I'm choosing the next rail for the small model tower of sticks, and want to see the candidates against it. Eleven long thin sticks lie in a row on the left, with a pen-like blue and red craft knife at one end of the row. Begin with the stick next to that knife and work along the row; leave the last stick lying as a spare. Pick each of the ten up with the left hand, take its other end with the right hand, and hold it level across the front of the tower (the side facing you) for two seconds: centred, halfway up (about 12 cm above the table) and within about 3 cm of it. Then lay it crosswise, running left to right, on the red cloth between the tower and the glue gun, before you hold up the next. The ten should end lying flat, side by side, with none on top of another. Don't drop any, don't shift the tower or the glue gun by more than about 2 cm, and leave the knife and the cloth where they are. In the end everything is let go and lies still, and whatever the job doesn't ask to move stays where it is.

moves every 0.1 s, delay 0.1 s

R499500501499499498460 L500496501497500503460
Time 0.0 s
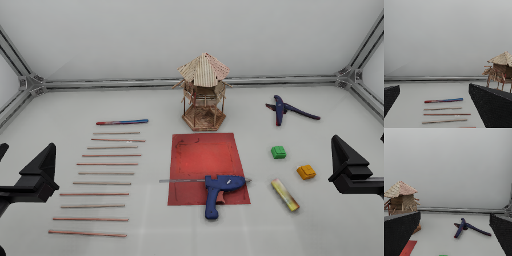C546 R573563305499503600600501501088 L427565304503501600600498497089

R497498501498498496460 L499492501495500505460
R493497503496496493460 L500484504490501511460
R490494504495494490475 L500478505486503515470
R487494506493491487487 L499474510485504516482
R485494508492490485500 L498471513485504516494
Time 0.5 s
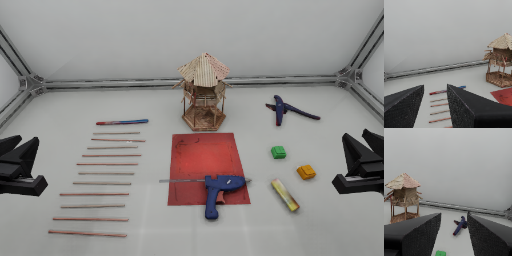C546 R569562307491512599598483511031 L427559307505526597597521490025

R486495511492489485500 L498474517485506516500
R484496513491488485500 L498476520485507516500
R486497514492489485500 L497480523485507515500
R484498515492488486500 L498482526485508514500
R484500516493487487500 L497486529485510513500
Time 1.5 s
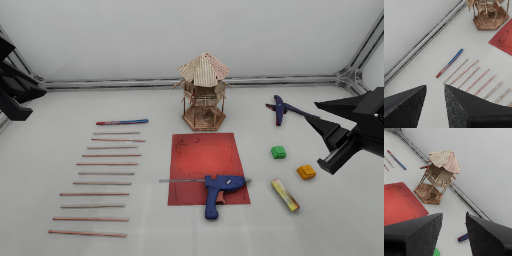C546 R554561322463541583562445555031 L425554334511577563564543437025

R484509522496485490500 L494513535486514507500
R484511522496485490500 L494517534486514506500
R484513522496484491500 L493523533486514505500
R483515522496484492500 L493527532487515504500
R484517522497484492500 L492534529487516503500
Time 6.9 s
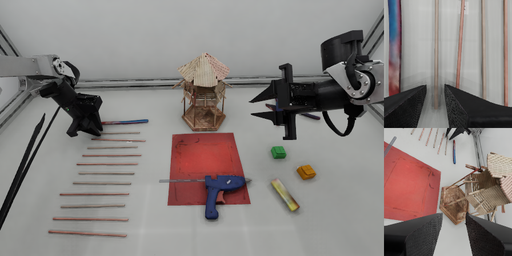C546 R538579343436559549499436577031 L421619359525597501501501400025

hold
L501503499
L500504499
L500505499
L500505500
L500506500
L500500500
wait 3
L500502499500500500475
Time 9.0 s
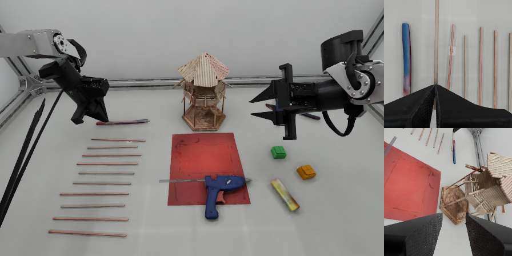C546 R538579343436559549499436577031 L438599356526596508502508400003

L546486487516501501498
R498502502 L549490486519501501498
R496504504 L553491486520501501498
R492508508 L558493486521502501498
R489513511 L560495488522502501498
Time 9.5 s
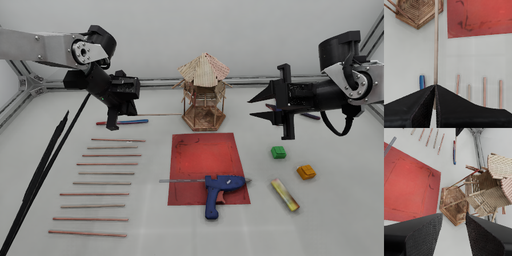C546 R535581345435559548499436577031 L467591353525586544502545411003

R487516512 L561497491521501501498
R487517512 L560498495519501501498
R489514511 L551499500512501501498
R491512509 L542500504506501500498
R494508506 L526499508
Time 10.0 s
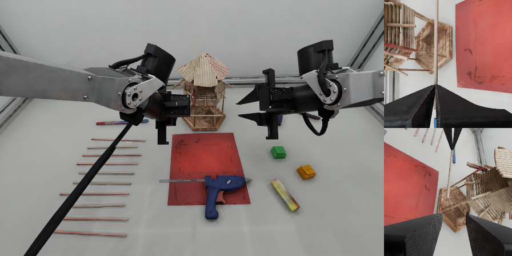C546 R530586349435559548499436577031 L491593351525576560499562422003

R497506505 L518494509
R499503503 L509494506
R500501502 L504494503
L500496501
R501500502 L500496501
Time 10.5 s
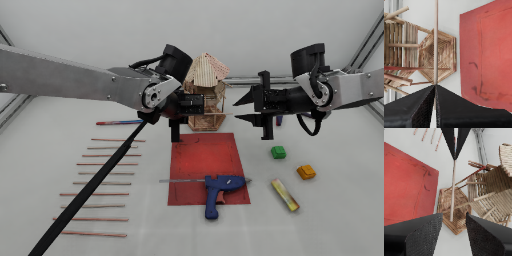C546 R529587350435559548499436577031 L496592353525574562500564423003

R501500502 L500498501
hold
hold
hold
R495503502
R490506504
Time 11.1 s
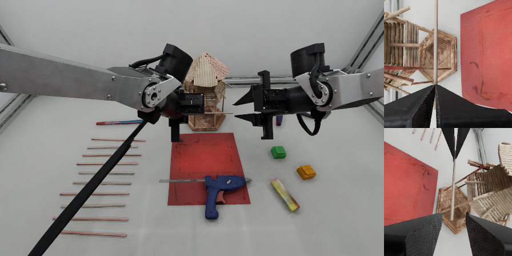C546 R529587351436559549499436577031 L496591353525574562500564423003

R484510505
R480513506
R483511504
R488509502
R495504501
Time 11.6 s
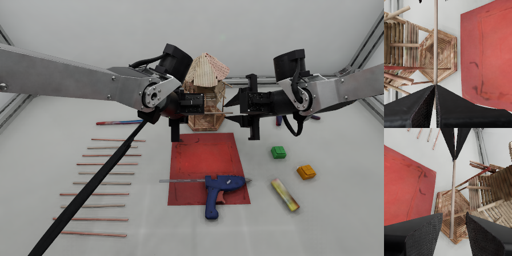C546 R522592353435559549499436577031 L496591353525574562500564423003

R498502500
hold
hold
R499500499499501500469
R499499498499501500469
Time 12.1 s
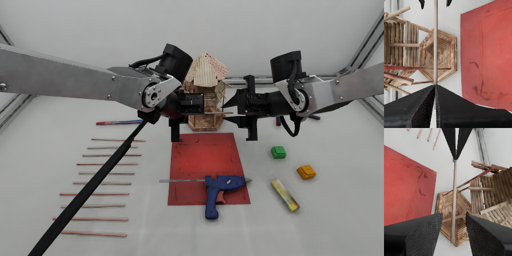C546 R522592353436559549500436577017 L496591353525574562500564423003

R499499503500500499483 L501499505
R501499509 L502499510
R502498514 L503497514
R502500514 L503499515
R502501508 L502499509
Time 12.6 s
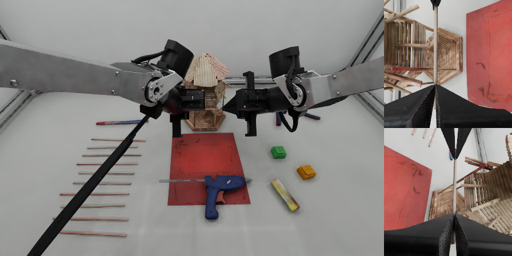C546 R522591358437559550500436577003 L496591358525574563501564424003

R501501503 L502499503
hold
hold
hold
hold
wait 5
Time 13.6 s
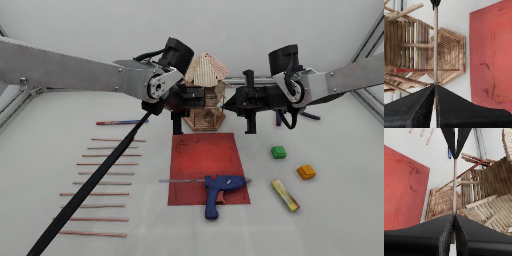C546 R523591359436560549499436577003 L497591358525574562500564423003

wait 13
R500500496 L500500496500500500522
R500500492 L500500492500500500522
R500501488 L493498489500499500515
R499500488 L486497488
R499504477497500500497 L466496486498499501500
R499507467493500500497 L449497484496499500500
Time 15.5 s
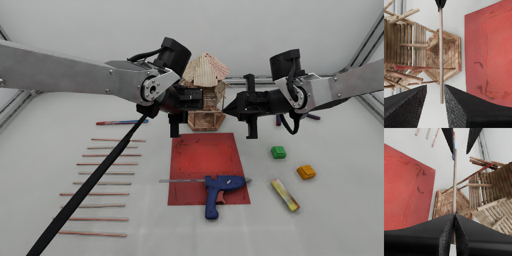C546 R522593353436561547499438578003 L493588354527574561499564423024

R498511461483501499498 L435502487488499501500
R498513459475502498497 L432509489481500501500
R497514461472502497497 L431513495478500501500
R497514464472501497497 L434511500478499501500
R496514470475501497497 L437512503479499501500
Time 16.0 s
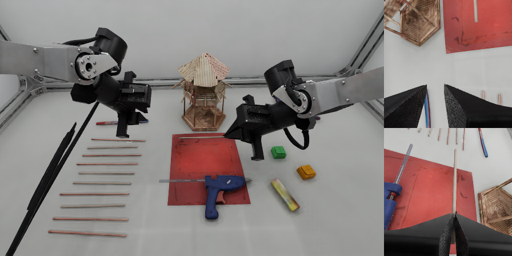C546 R522601332440578518499477597003 L458592349527591533496535406024

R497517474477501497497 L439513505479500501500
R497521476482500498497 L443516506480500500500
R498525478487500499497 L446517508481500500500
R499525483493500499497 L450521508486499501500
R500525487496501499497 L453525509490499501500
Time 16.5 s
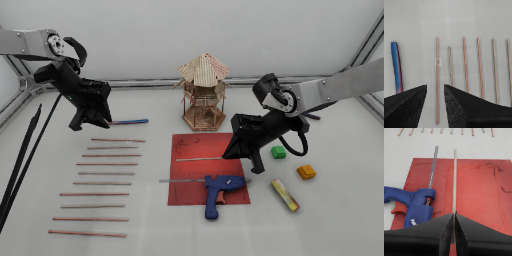C546 R521610322441581500499499600003 L431603351527596502494504400024

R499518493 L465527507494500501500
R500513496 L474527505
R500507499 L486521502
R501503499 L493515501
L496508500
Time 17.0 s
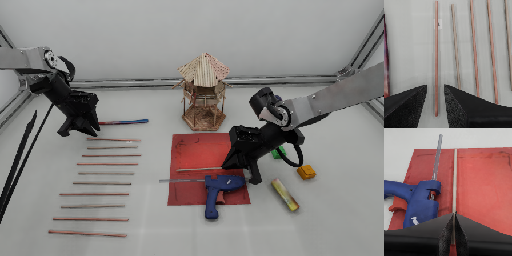C546 R520614321441581499499501600003 L423612353527596499494501400024

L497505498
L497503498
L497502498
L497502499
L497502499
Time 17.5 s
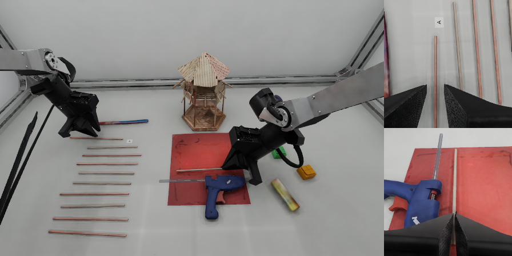C546 R521615320441581499499501600003 L423613353527596499494501400024

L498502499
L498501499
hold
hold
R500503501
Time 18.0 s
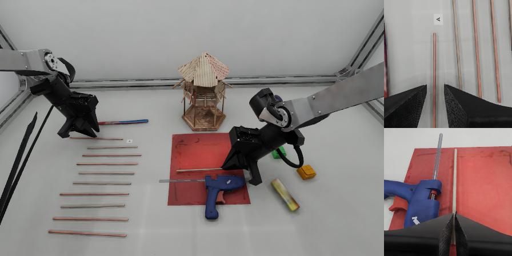C546 R520615320441581499500501600003 L422613353526597499494500400024

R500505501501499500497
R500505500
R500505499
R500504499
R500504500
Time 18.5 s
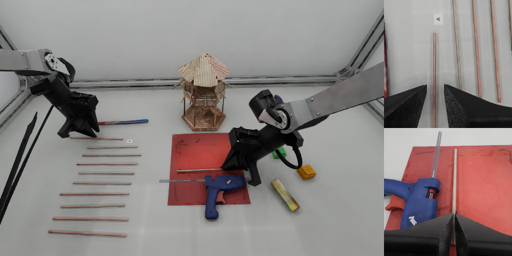C546 R520616321441581499500500600003 L422613353526597499494500400024

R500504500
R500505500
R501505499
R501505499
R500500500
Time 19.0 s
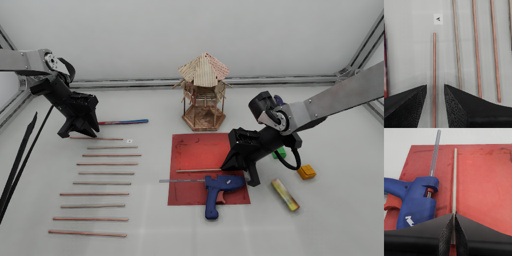C546 R520617321441581500499500600003 L422613353526597499494500400024

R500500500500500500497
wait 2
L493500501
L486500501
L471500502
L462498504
